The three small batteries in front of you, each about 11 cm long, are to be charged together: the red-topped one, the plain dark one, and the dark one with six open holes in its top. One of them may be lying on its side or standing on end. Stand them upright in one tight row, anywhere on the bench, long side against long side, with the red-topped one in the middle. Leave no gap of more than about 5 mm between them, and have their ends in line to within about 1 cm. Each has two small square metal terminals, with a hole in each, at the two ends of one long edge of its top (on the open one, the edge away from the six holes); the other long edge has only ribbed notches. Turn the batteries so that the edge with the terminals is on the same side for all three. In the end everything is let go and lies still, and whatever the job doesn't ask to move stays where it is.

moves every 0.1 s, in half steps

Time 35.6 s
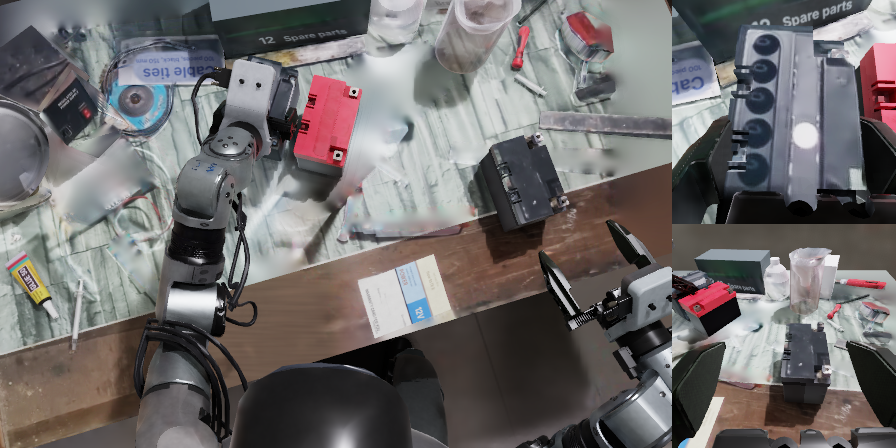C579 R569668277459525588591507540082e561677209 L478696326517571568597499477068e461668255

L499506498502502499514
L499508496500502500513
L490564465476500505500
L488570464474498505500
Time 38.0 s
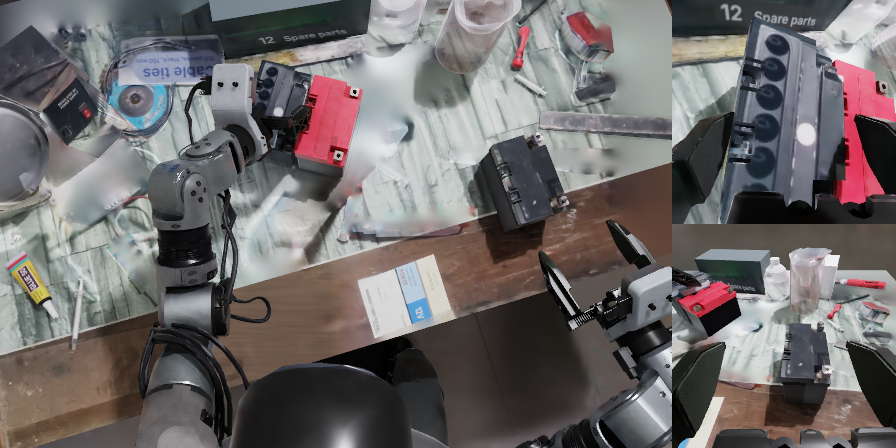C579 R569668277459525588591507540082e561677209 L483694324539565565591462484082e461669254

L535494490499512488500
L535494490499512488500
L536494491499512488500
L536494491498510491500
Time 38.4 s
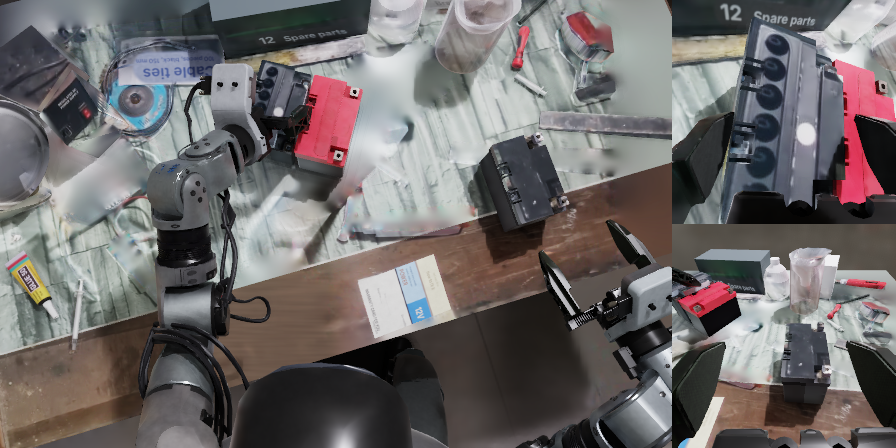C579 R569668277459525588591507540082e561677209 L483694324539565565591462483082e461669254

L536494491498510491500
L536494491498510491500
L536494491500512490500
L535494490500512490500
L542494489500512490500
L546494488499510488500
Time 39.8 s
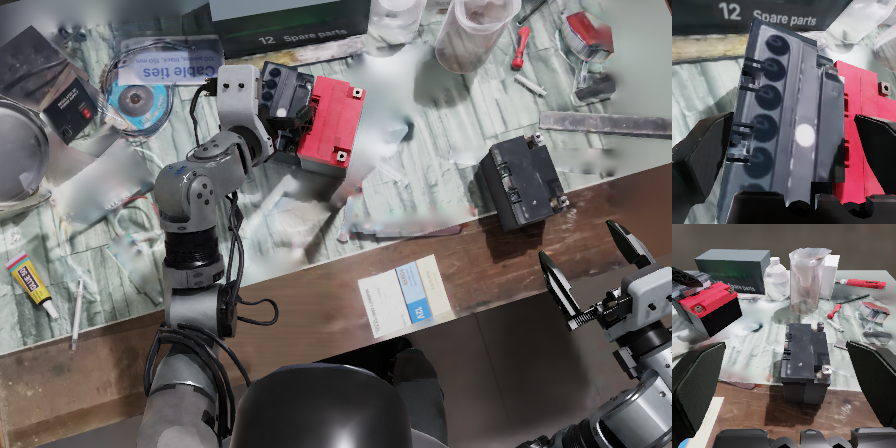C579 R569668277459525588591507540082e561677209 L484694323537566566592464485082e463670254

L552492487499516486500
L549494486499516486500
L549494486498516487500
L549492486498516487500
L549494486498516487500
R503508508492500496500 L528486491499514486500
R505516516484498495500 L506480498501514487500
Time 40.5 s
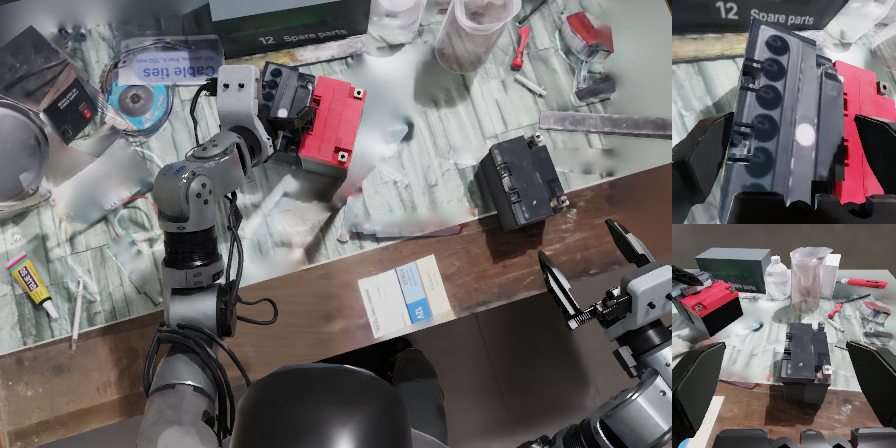C579 R569668277459528587591506541082e563676210 L485694323539566565591462484082e463669254

R509526526473498490500 L497460500502514499500
R511534532467500489500e548464514 L492444503505510514500
R509540533465500486500e549460519 L481444494512506523500
R505542534463500487500 L472450486518502524500
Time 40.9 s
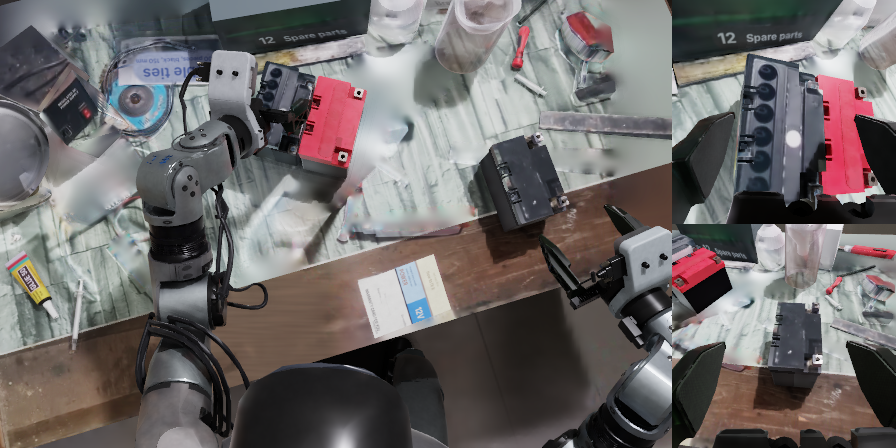C579 R571673283461546580591506541082e570671213 L482685323538565566592469477082e459667255

R504544532463502487500 L446460463534506510500
R507544530464502484500 L426468443546510498500
R509548526463504483500 L404466427549516496500
R508548524464506482500 L414450424548522497500e391516382
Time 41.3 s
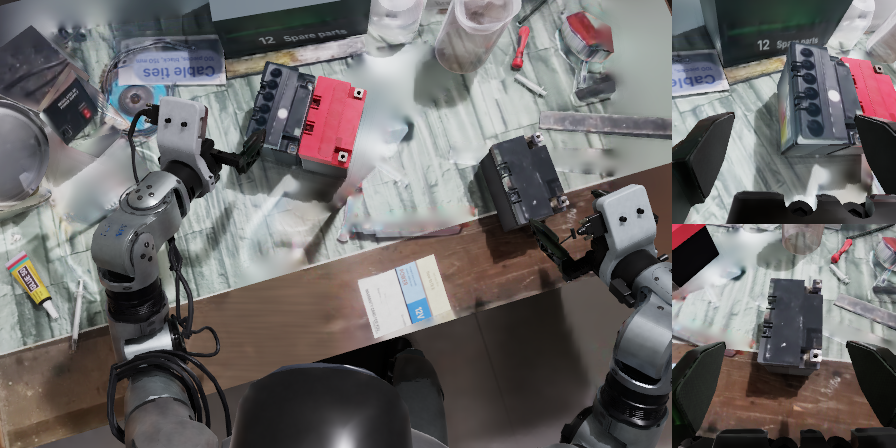C579 R571680288466565568591506540082e575665221 L467684312539552576592478468082e446674242

R507550522466508480500 L408452419527522510500
R505550521465510479500 L408458416509520518500
R507546520467510479500 L415466421491514529500
R507542517469510481500 L416480426479508533500
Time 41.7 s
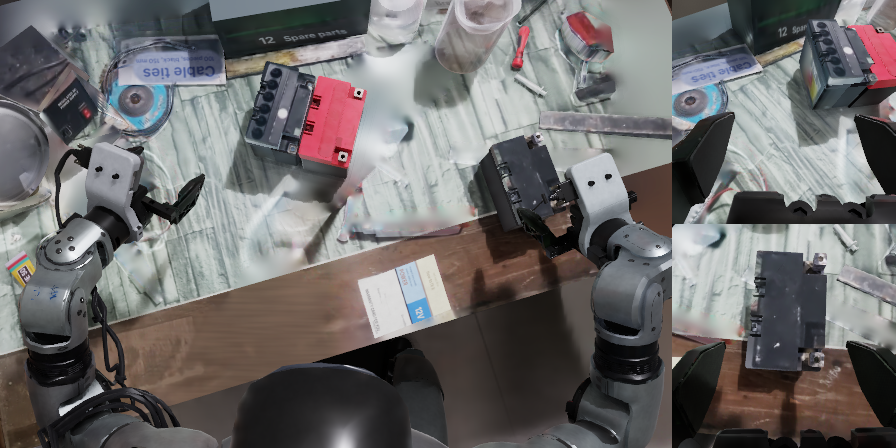C579 R570688292476580554593503537082e575661229 L450678298540555573590492457082e430667227

R508534511475508483500 L435488441479504528500
R509526508482508486500 L450494455481500521500
R511512505491506492500 L472496476490498510500
R511502505496506495500 L483498487496498505500
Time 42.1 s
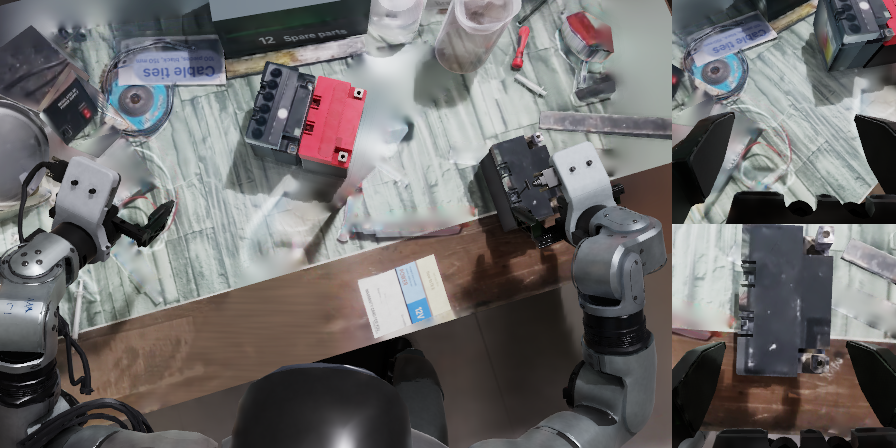C579 R570693293482587546594501534082e574659234 L443677291534566567590499456082e425660224

R508494504 L491500494
R508490507 L490500497
R508490507 L492498499
R509490508 L492498499
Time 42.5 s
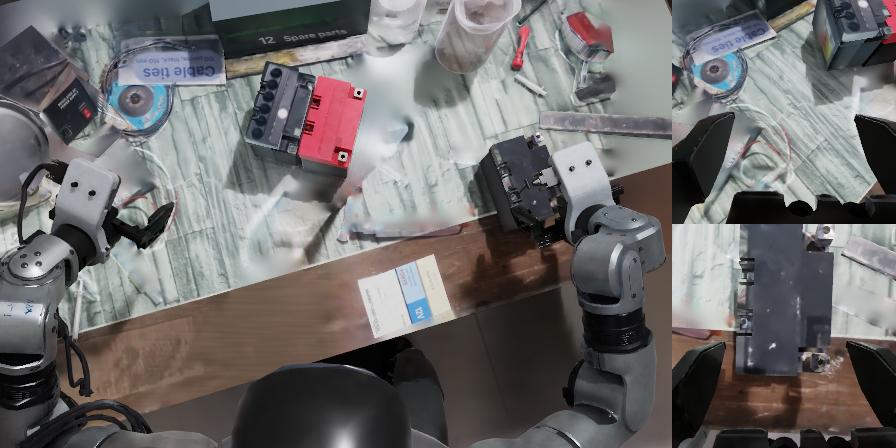C579 R570693293483588545594501534082e574659235 L443677291534566567590499456082e425660223

R508492507 L492500499
R505494504 L494500499
R502496503 L494500499
hold
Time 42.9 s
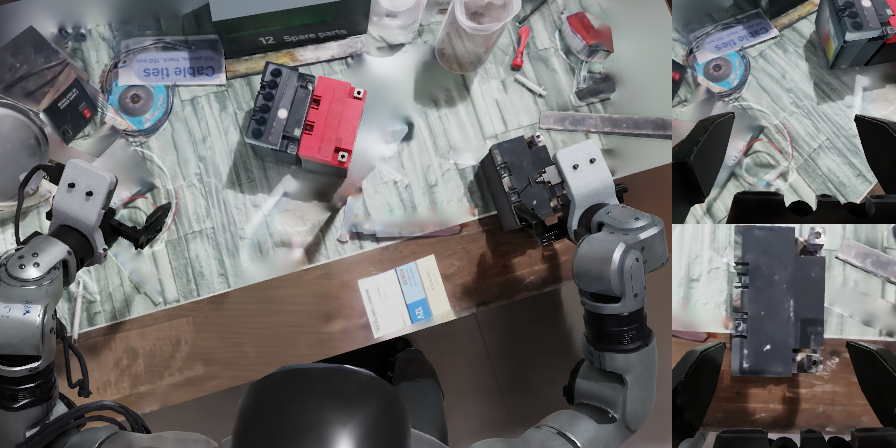C579 R571692294484587546594500533082e574659235 L442677291533567567590499457082e425660223

hold
hold
hold
R495500504
R490500507502502499500
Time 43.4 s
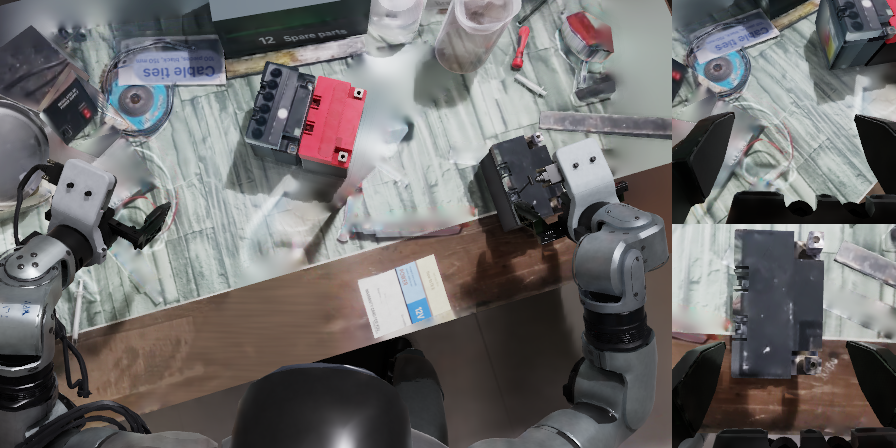C579 R571692294484587547595500532082e574659235 L442677291533567567590499457082e425660223

R485506511500504500500
R482512513
R485522516
R489534515
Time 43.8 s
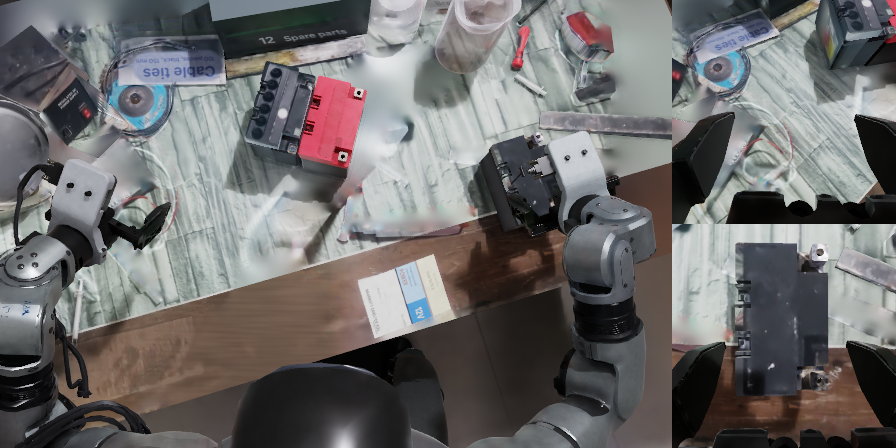C579 R569694297485587547595500530082e572660238 L442677291533567567590499457082e425660223

R489540518
R490540520
R491536519
R490532517
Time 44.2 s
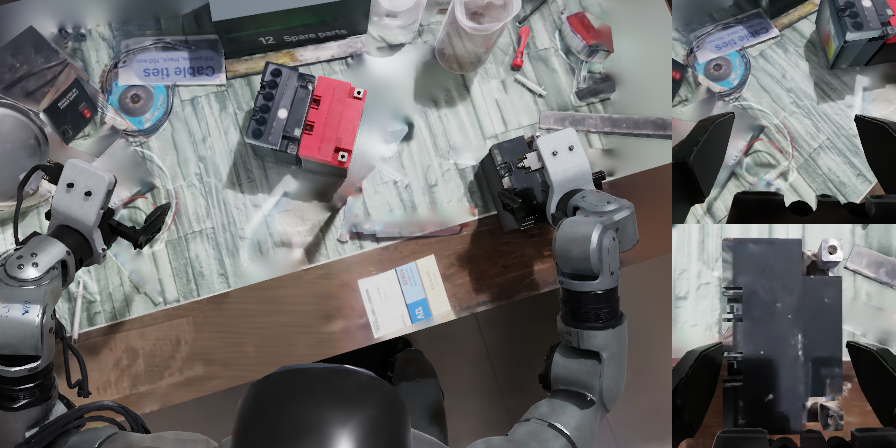C579 R568700300485587547595500530082e569663239 L442677291533567567590499457082e425660223

R491520512500500500460
R492512506500500500460
R500504503500500497460
R501504502500500497460
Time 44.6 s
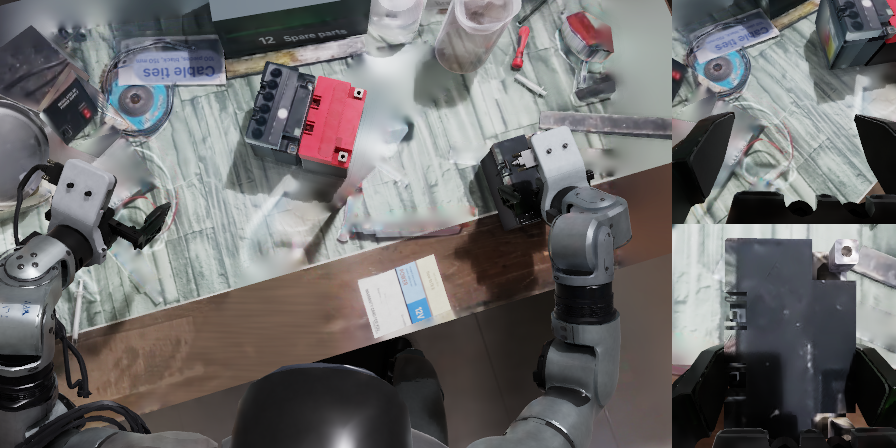C579 R567701301484587547595501531068e568663240 L442677291533567567590499457082e425660223

R498504501500500497460
R498504501500500497460
R500488500
R500474500
R498460501
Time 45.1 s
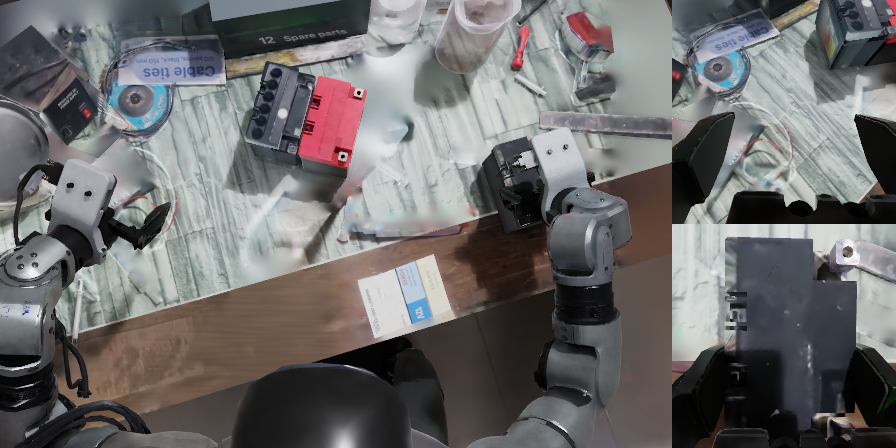C579 R568701299486588545596501529068e568663240 L442677291533567567590499457082e425660223

R498446507
R492450516508494501490
R491454524513492501490
R490462527514492499490
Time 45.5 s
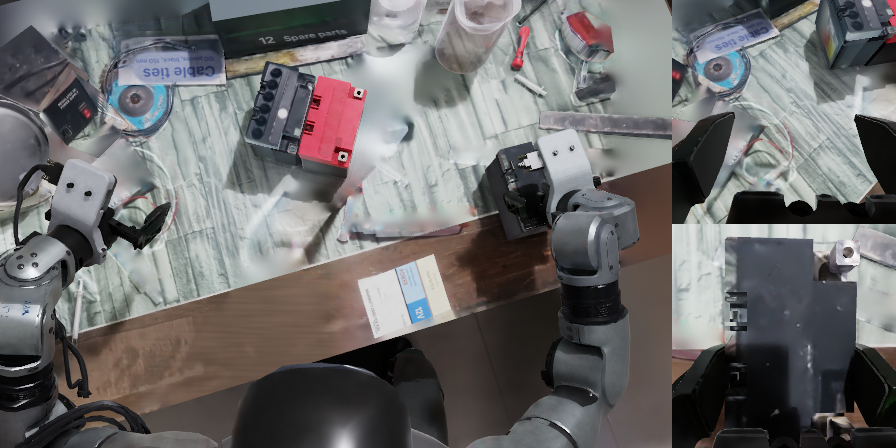C579 R568699297486590541596502527068e569661240 L442677291533567567590499457082e425660223

R492464526514492499490
R495464526516494498490
R495464526516494498490
R495470524513494498490
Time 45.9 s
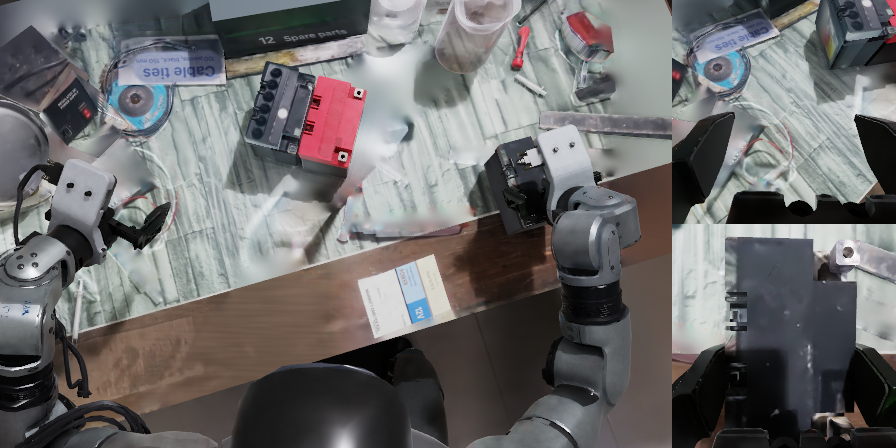C579 R567696299485588545596501529068e569661241 L442677291533567567590499457082e425660223

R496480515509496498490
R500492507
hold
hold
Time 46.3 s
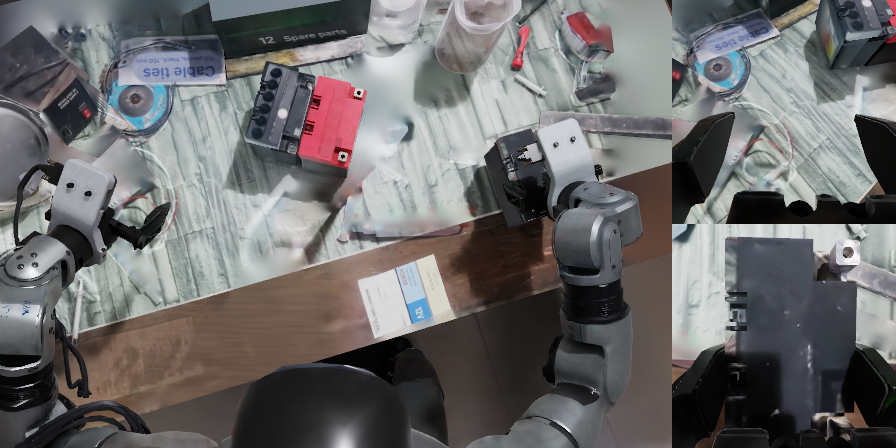C579 R567695301485587547595500530068e569660242 L442677291533567567590499457082e425660223

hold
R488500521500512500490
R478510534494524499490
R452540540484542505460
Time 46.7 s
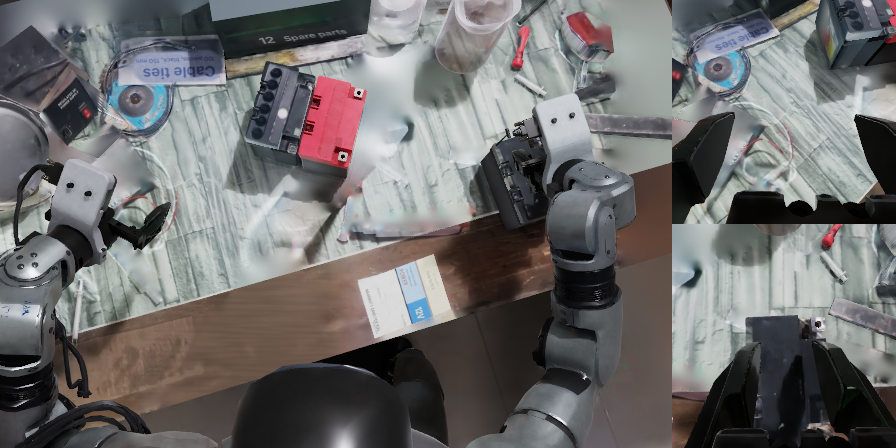C579 R563688310489582555597497524028e564658247 L442677291533567567590499457082e425660223

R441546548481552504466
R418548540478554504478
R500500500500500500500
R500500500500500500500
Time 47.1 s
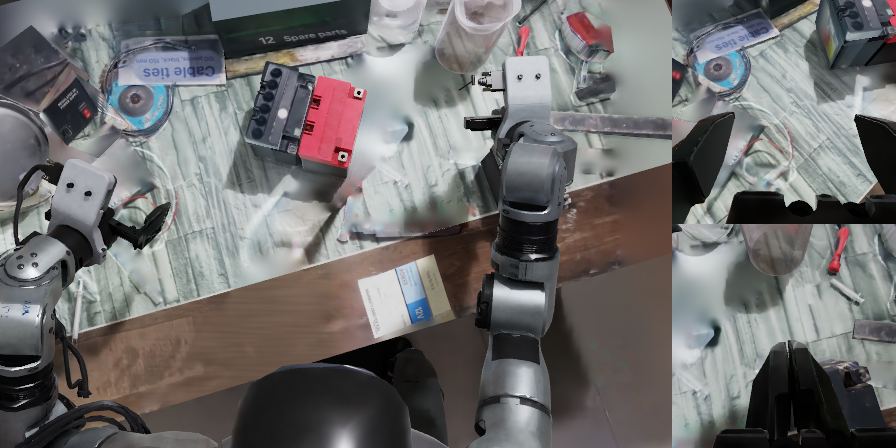C579 R559685319498580560600499504000e550656257 L442677291533567567590499457082e425660223

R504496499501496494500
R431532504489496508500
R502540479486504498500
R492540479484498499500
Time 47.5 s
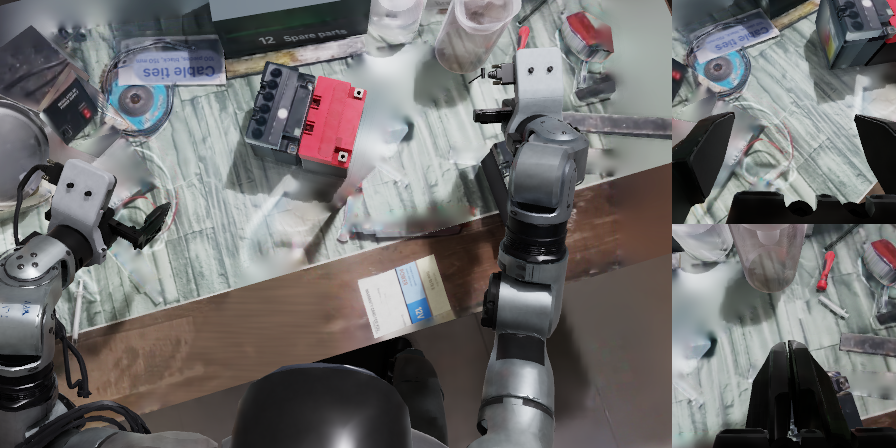C579 R556683322497578562600500505000e551656257 L442677291533567567590499457082e425660223

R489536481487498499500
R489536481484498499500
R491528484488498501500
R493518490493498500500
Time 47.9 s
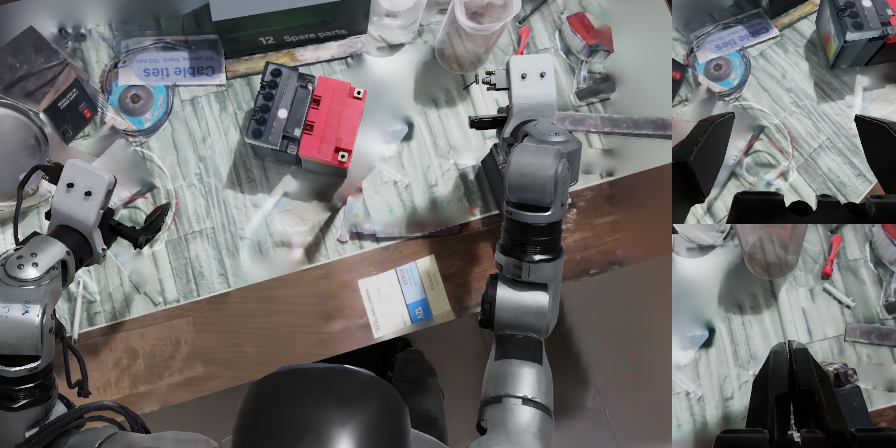C579 R555687320497581558600500505000e551656257 L442677291533567567590499457082e425660223

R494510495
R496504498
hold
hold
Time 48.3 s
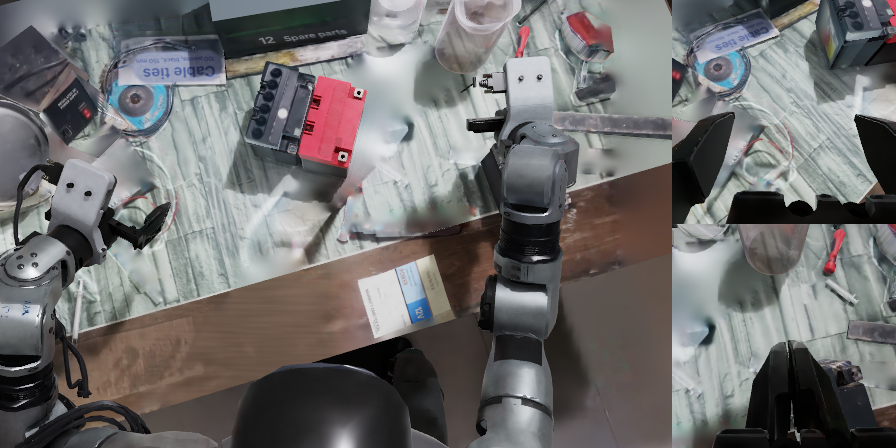C579 R555687319497582558600500506000e552657256 L442677291533567567590499457082e425659223

hold
R517504480500488507540
R535508460501478514540
R554512428497468512540
R549512412493460510540
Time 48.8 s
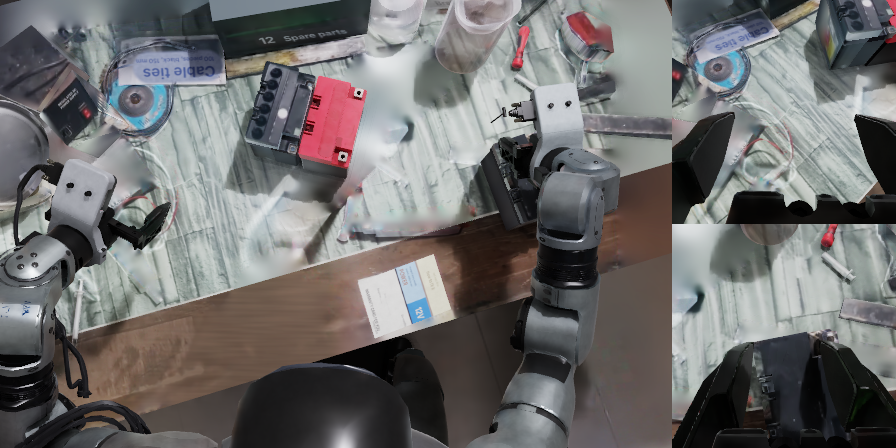C579 R564691310486583554598506517051e562659249 L442677291533567567590499457082e425659223

R543514406488466497538
R529514411485474486523
R516510431488484484508
R517506445490494483500
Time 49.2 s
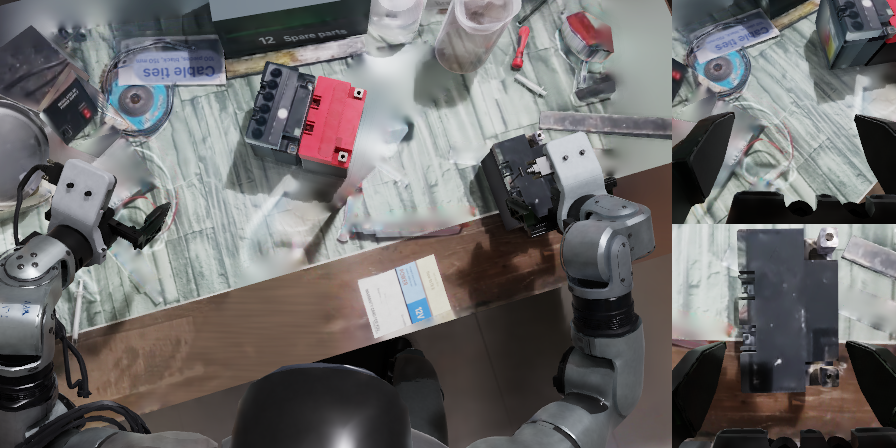C579 R569695295485589543595501531081e572660238 L442677291533567567590499457082e425659223

R510500473496498491500
R509498488
R510496497
R513496498
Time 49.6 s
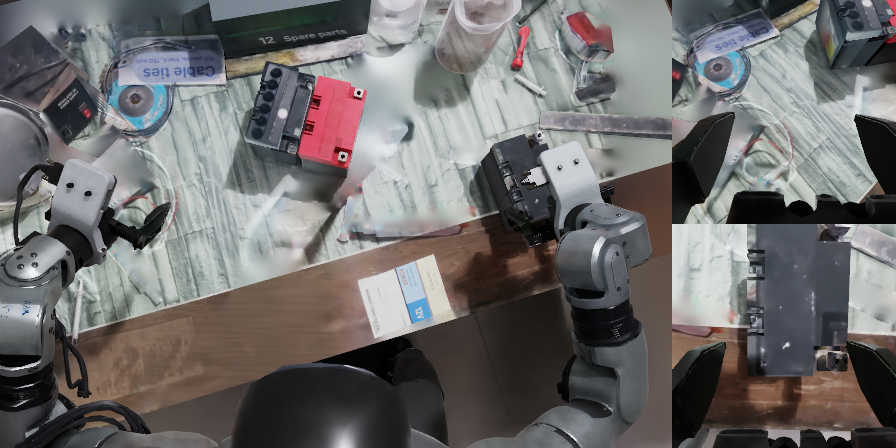C579 R568695292486590541594499533082e573660236 L442677291533567567590499457082e425659223

R513496498
R512498499
R510498500
R508498501
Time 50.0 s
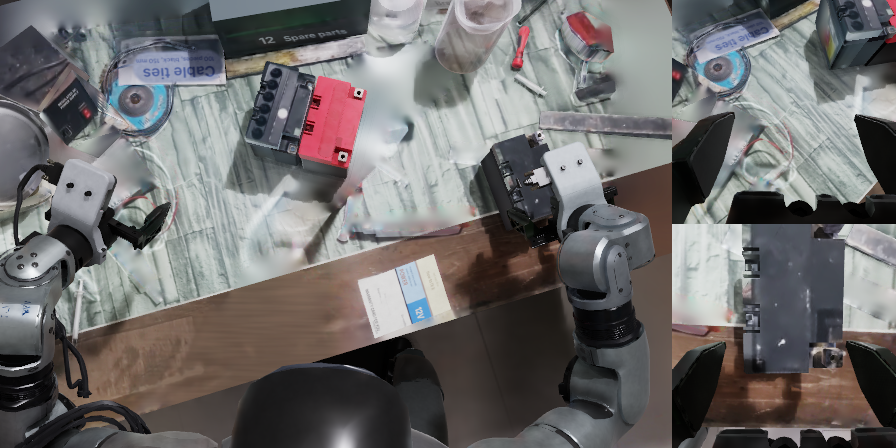C579 R569694292487590542595499532082e573659236 L442677291533567567590499457082e425659223

R506498501
hold
hold
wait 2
R497496510504500502500
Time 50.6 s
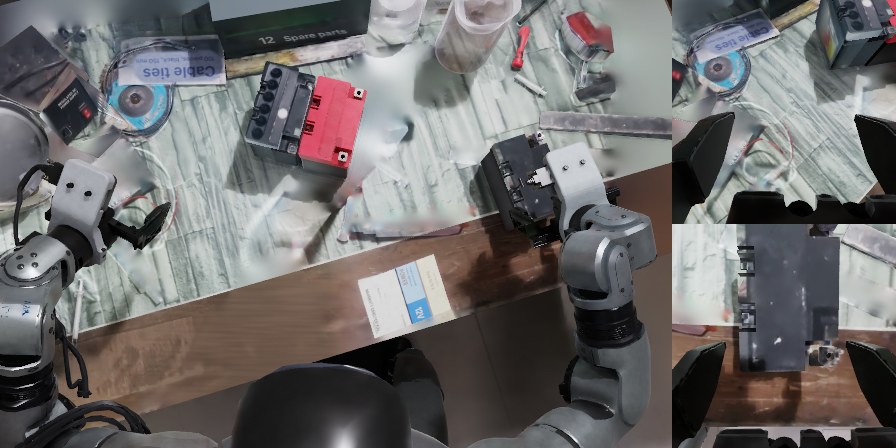C579 R570694292487590542595499531082e573659236 L442677291533567567590499457082e425659223

R497492520508500504500
R495494526511500505500
R491500529509498506500
R490514527505500504500
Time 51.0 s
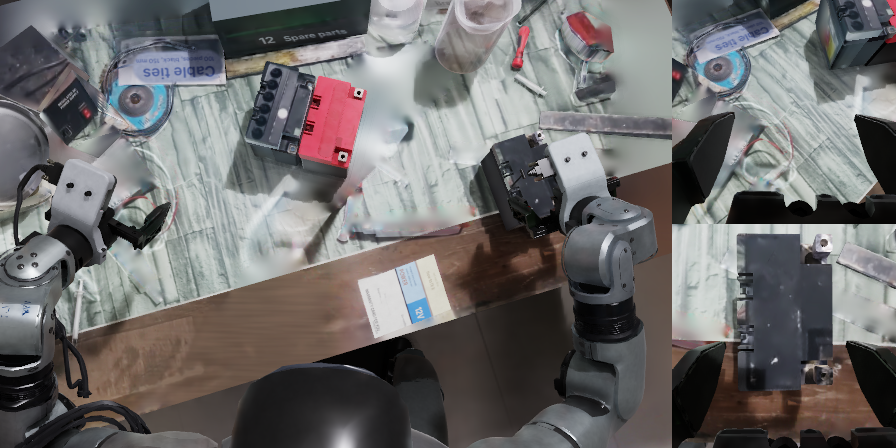C579 R569693296485587546595500531082e572660237 L442677291533567567590499457082e425659223

R491526524
R491536519
R493536518
R492532516
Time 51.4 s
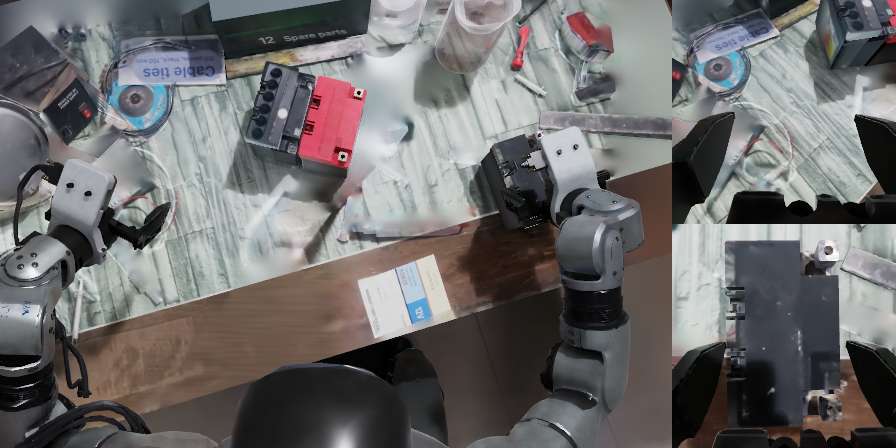C579 R569698300485587547595500530082e569662239 L442677291533567567590499457082e425659223

R491528514
R492518509500498500460
R494510505500496500460
R500504503500498497460
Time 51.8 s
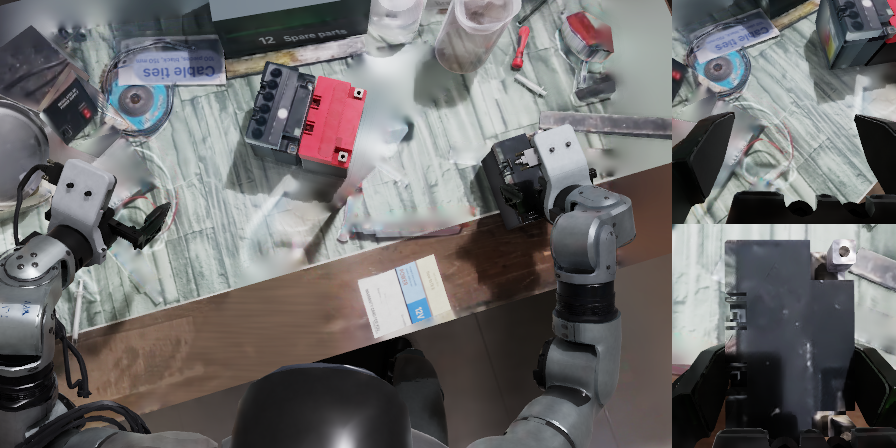C579 R568701301483587547595501531069e568663240 L442677291533567567590499457082e425659223

R500504503500500497460
R498504501500500497460
R498488501
R498474501
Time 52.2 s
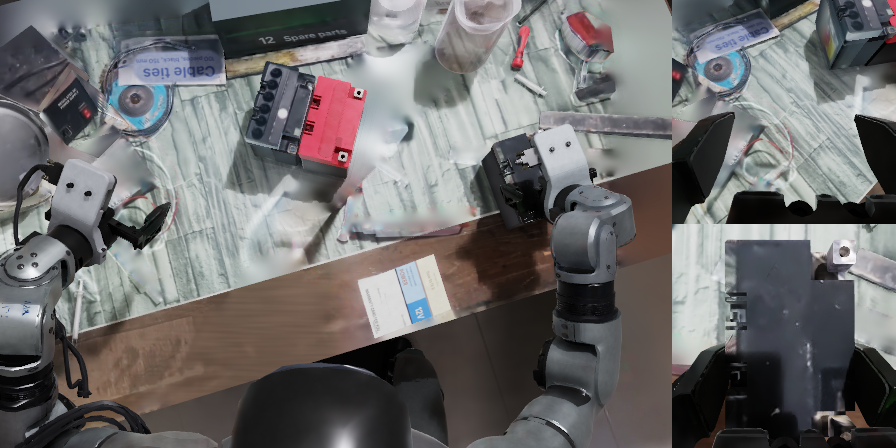C579 R568701301484587546595501531068e568663240 L442677291533567567590499457082e425659223

R498460501
R498446507
R495450516509496498490
R491456524513492498490
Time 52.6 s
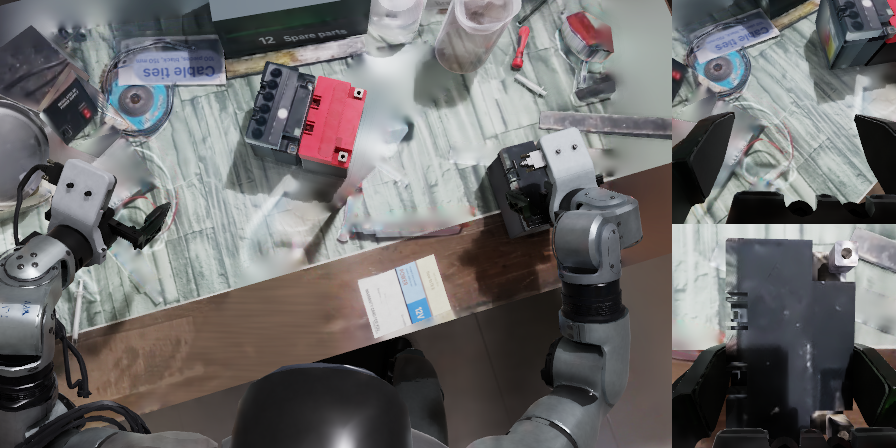C579 R569699298486590542596502528068e569661241 L442677291533567567590499457082e425659223

R492462526514492499490
R493464525513492498490
R493464525513494498490
R496464525513494498490
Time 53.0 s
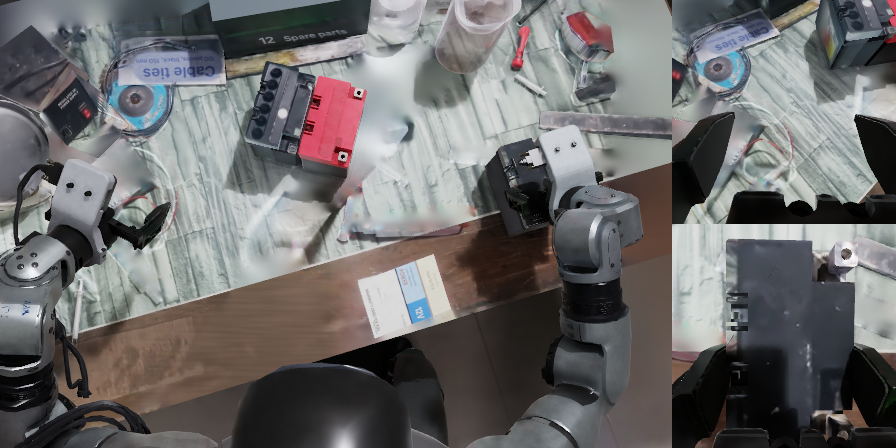C579 R568697299485589543596502529068e569660241 L442677291533567567590499457082e425659223

R495472521512494499490
R498482514507496500490
R499492506
R500496503
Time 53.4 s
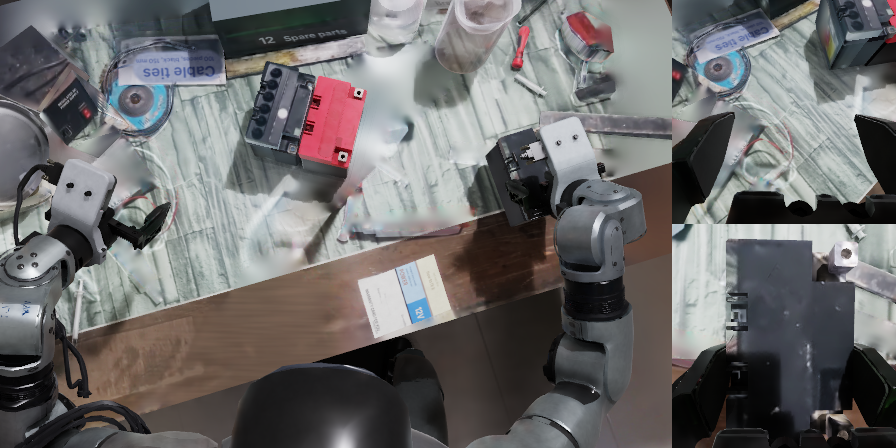C579 R568695301485587546595500531068e569660242 L442677291533567567590499457082e425659223

hold
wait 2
R488498524500510500490
R474498546500522500490
R448502575499536498490
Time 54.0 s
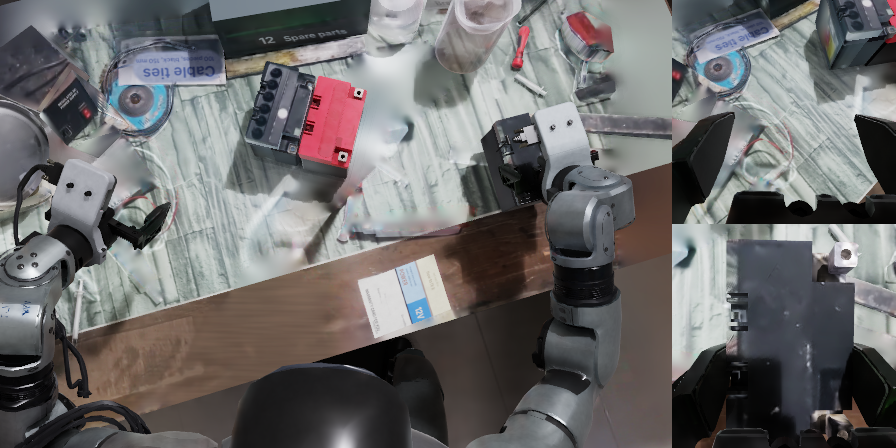C579 R564693307487586549597500524068e564659247 L442677291533567567590499457082e425659223

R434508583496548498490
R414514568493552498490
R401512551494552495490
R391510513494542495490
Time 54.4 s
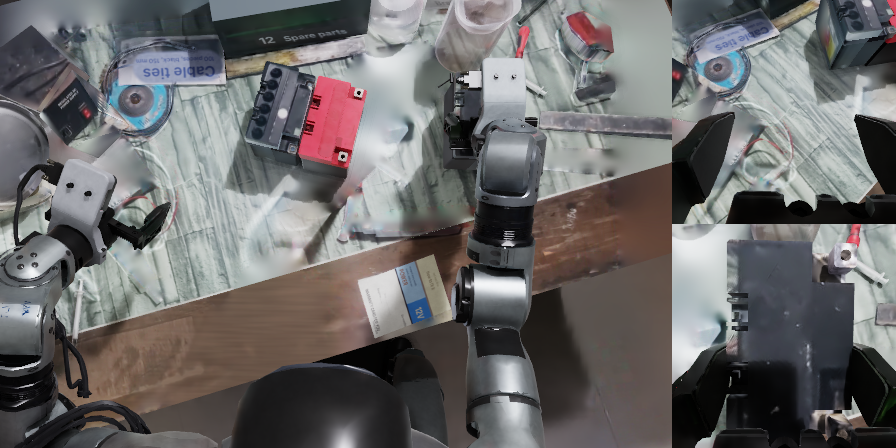C579 R547691321501585553600502495067e541655259 L442677291533567567590499457082e425659223

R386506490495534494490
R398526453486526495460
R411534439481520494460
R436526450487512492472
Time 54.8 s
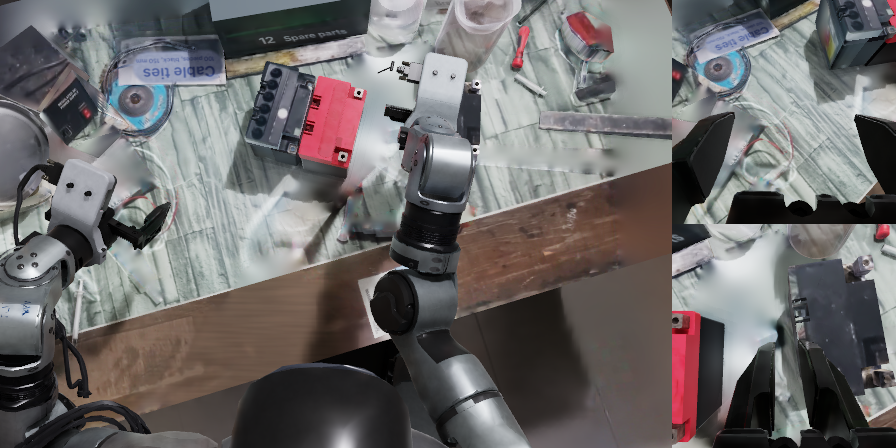C579 R530690319509585552597504477007e523653258 L442677291533567567590499457082e425659223

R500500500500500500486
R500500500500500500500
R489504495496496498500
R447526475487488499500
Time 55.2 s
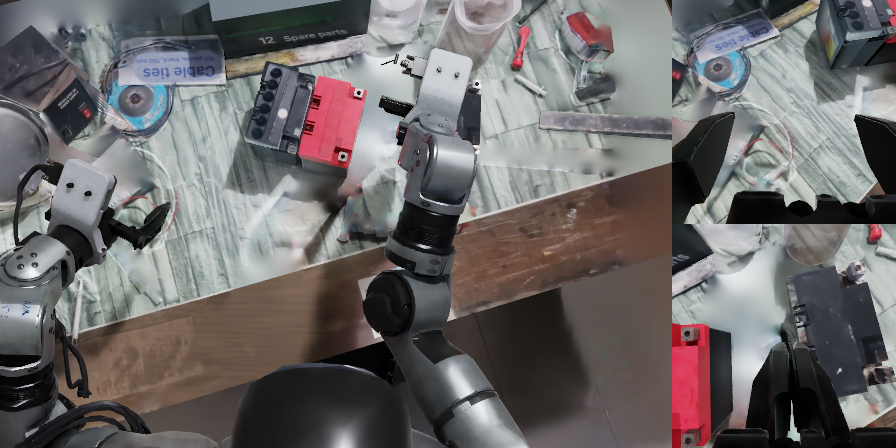C579 R531688320510583555596507472000e521652257 L442677291533567567590499457082e425659223

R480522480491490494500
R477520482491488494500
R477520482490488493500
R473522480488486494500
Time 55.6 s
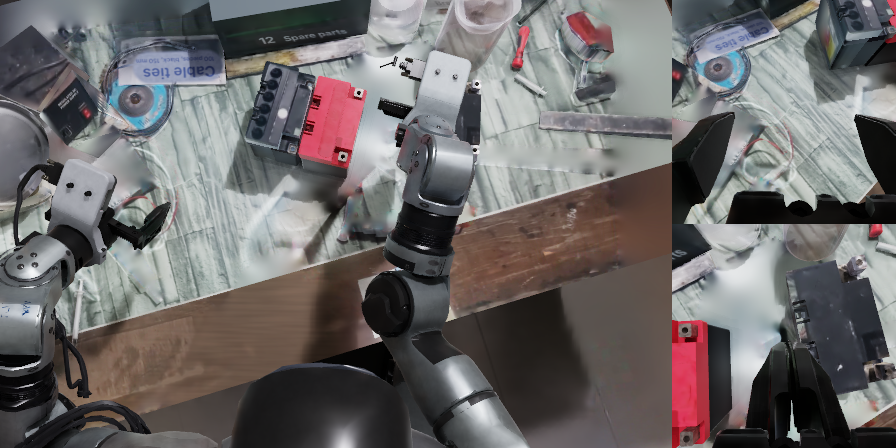C579 R530689320510584554596506473000e521653257 L442677291533567567590499457082e425659223

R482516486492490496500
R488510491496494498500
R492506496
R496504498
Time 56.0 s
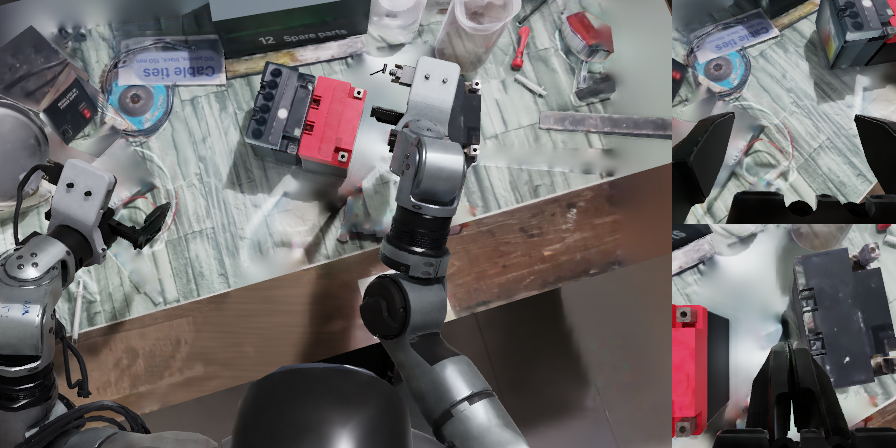C579 R529690318510585552597503475000e521653257 L442677291533567567590499457082e425659223

hold
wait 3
R506490495499496498540
R514482492498492497540
R522478489499488496540
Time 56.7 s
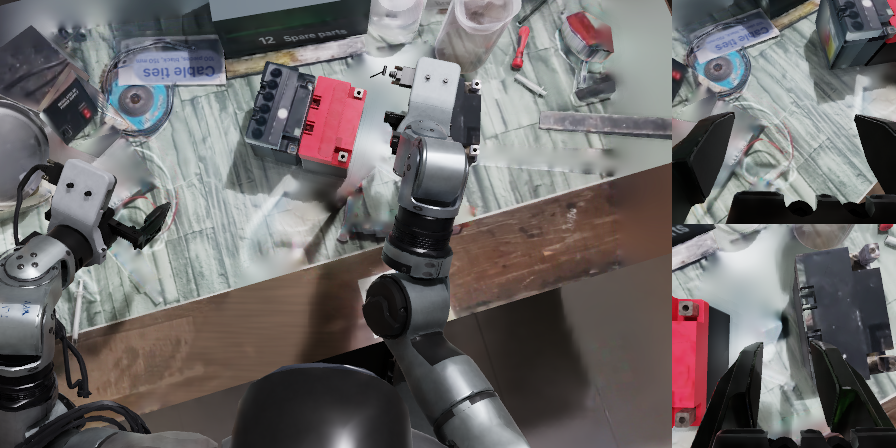C579 R529689317508585552598504480037e522653257 L442677291533567567590499457082e425659223

R526480488498488494540
R537488486498488491538
R540494483497486490523
R531498487498490491508
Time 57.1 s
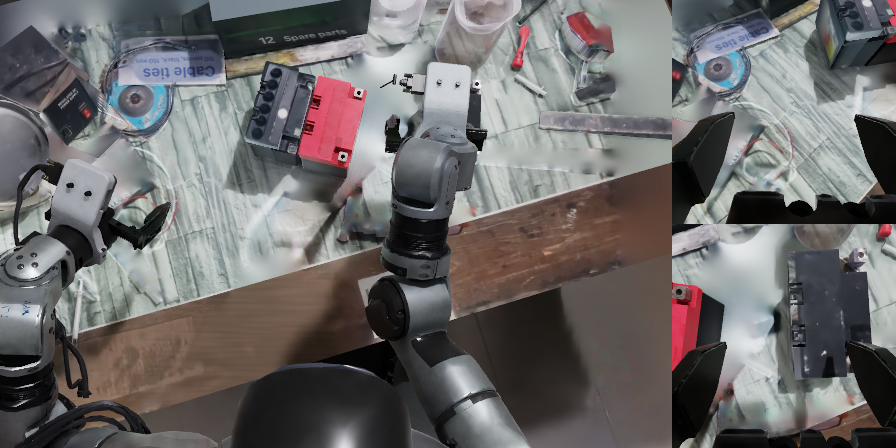C579 R533687315504586551599502489081e522654257 L442677291533567567590499457082e425659223

R530494490498492491500
R524496492500492493500
R530498490498494491500
R522498493500494493500
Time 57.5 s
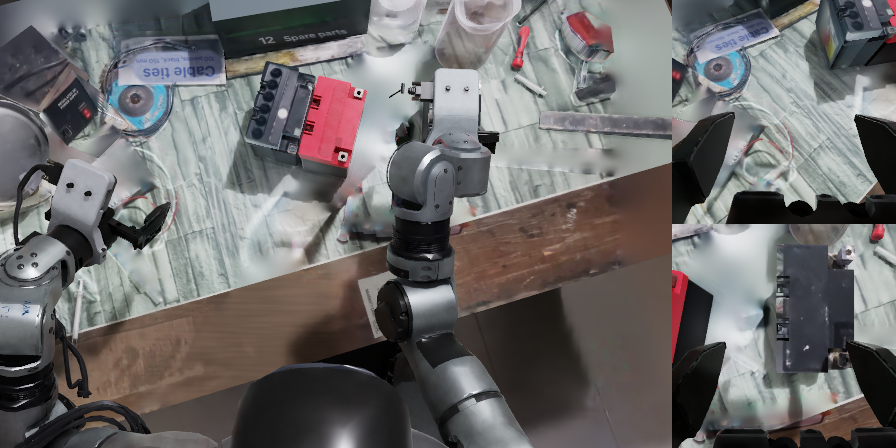C579 R535688313503586551600499494081e525657256 L442677291533567567590499457082e425659223

R521496495501496494500
R522498493501494494500
R522496493501494494500
R522494496501496494500e493502498
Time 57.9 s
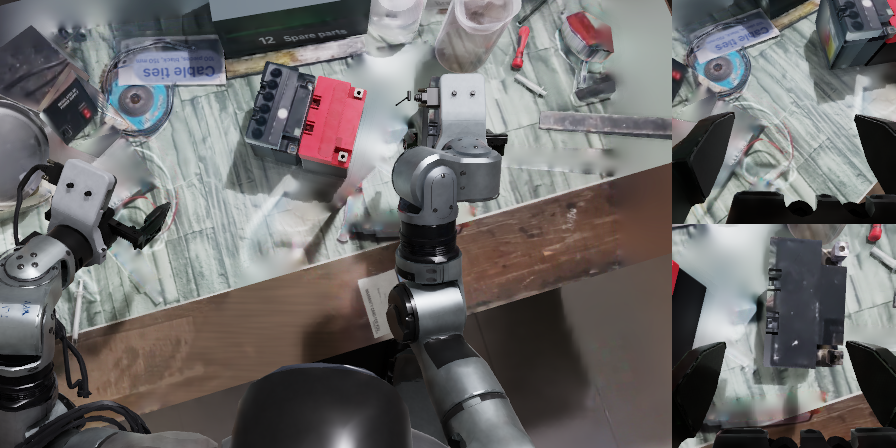C579 R538688312502586551600498499081e527659256 L442677291533567567590499457082e425659223

R514494499e485498496
R514498499
R517498500499504496500
R510496500
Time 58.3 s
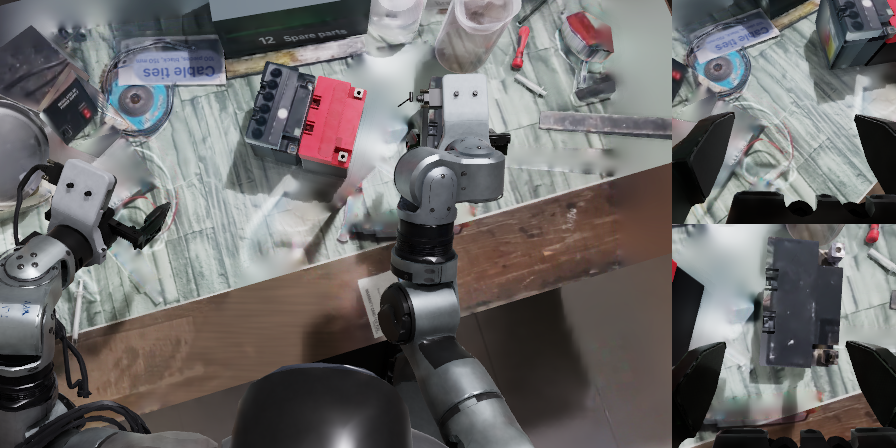C579 R538688312502586551600497500081e526659256 L442677291533567567590499457082e425659223

R508496501
R507498500
R506498501
R506498501
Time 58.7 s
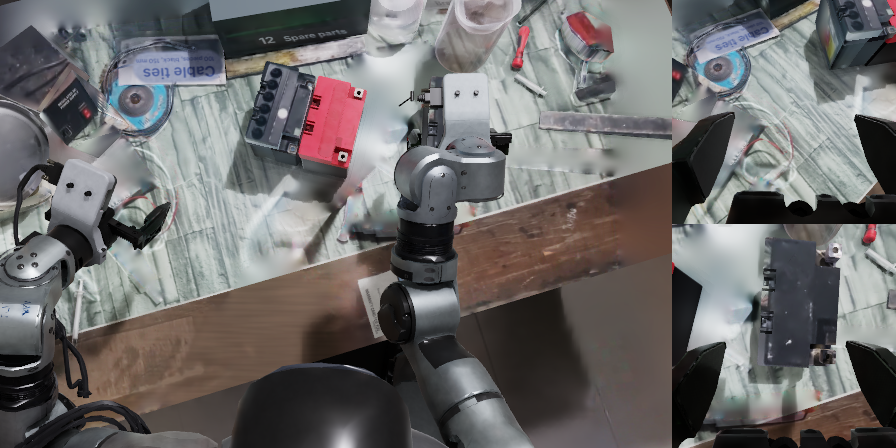C579 R539687312503586550600497500081e526658256 L442677291533567567590499457082e425659223

hold
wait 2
R508504504503504500500
R514508509505506504500
R513510515508508507500
